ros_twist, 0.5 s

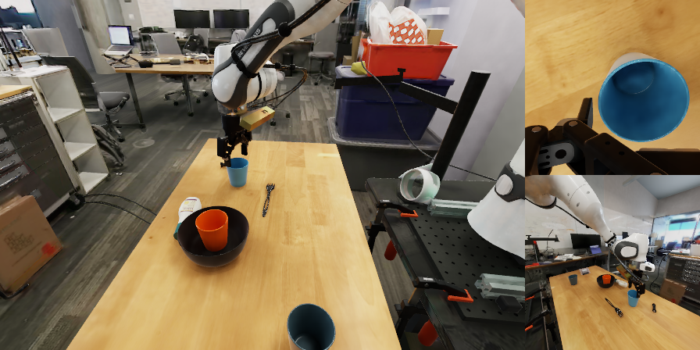R 641 -267 93, 0 0 -100, 40 92 0, 88. Camera 458 451 507, 11 -84 -54, -99 -13 0

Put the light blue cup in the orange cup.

twist: {linear: {x: -0.003, y: -0.001, z: -0.045}, angular: {x: 0.00, y: 0.00, z: 0.00}}
gripper: {position: 0.088}
